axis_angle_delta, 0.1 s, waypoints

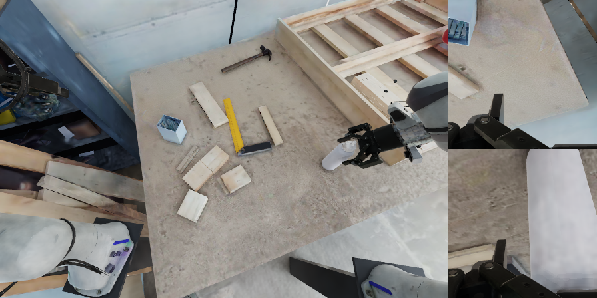R 408 -336 106, 0 58 -82, -100 0 0, 88. L 350 539 384, 48 0 -88, -1 100 0, 88. Camera 70 9 684, 47 13 -88, 14 -99 -7

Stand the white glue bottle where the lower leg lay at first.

right position: -0.4 -0.6 0.9; rotation: -0.39 -0.36 -0.85 0.4; gripper: 8.8
